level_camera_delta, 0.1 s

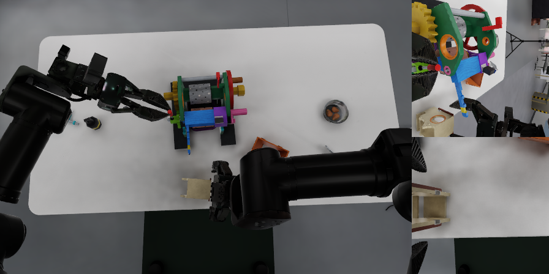R 5 813 -17, -26 96 2, -7 0 -100, 95. L -111 694 185, 87 44 -22, -19 -12 -98, 10. Camera 867, -1 99 17, 100 1 0

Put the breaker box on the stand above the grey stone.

R498508499500500500499 L500500500500500500490
